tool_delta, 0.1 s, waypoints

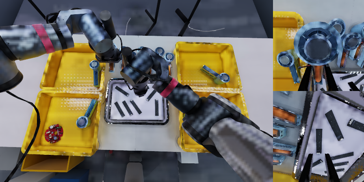R 8 571 186, -1 100 0, 31 0 -95, 28. L -137 523 328, 0 98 18, 100 0 -2, 26. Camera 622, 0 96 28, 100 0 0

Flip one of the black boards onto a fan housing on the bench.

R504500516500500500499 L495499517500499501474
